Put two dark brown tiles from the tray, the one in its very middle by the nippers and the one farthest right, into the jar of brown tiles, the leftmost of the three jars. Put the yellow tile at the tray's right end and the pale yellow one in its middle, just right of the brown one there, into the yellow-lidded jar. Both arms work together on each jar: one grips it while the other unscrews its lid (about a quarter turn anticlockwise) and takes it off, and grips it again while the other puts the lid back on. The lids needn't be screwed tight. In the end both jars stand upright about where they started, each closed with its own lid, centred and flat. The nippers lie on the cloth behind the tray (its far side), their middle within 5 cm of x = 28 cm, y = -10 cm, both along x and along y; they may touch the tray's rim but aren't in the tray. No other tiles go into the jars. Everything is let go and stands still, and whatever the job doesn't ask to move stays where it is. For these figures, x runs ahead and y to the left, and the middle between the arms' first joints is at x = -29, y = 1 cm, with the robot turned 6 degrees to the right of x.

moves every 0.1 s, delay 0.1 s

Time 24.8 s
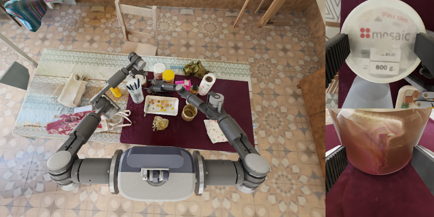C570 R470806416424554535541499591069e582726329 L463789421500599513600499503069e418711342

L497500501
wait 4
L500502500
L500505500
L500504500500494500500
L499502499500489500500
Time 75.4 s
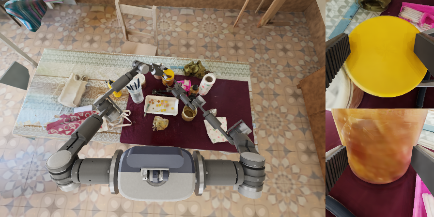C570 R522802420459544580589499546068e618759298 L522784429563573527539500408068e421717339

L499503498500491500500
L499504498500488500500
L499504498500486500500
L499504497500485500500
L499504498500484501500e510526485
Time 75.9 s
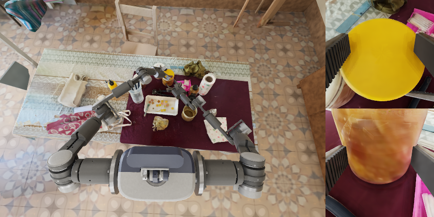C570 R522802420459544580589499546068e618759298 L522784429557572539557499418068e416724337

L499505498500484501500e518526482
L503504495499483499500
L502504496499483499500
L502504496499483500500
L501504496499483500500
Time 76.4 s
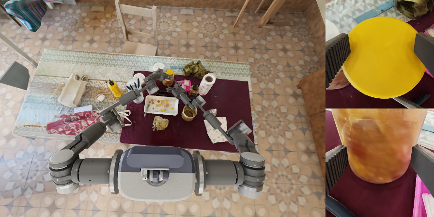C570 R522802420459544580589499546067e618759298 L521784430539572557583500444068e425734329

L502503497500484500500
L501504497499483500500
L502503497499483500500
L502503497500487500500
L502503496499491500500
